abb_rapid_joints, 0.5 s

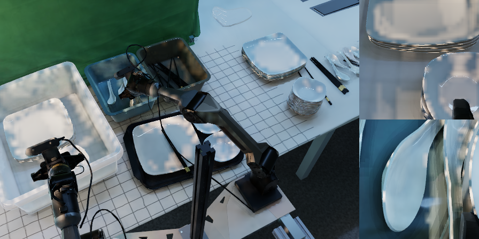R joints 32 146 -132 -29 56 40, 555 -57 47, 56 -14 -82, 1 -98 18, 27. L joints -7 39 -37 11 41 -14, 237 300 239, 79 4 -62, 5 -100 0, 30. Camera -410 213 1142, 55 -27 -79, -44 -90 0
T_ROB_R: MoveAbsJ [31.8,145.9,-131.6,-28.9,56.3,40.0], vmax, fine, tool0;
T_ROB_R: g_MoveTo 26.8;
T_ROB_L: MoveAbsJ [-6.9,39.4,-37.4,10.9,40.7,-14.3], vmax, fine, tool0;
T_ROB_L: g_MoveTo 29.7;

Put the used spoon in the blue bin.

T_ROB_R: MoveAbsJ [31.8,145.9,-131.5,-30.7,54.7,40.9], vmax, fine, tool0;
T_ROB_R: g_MoveTo 39.7;
T_ROB_L: g_MoveTo 29.6;
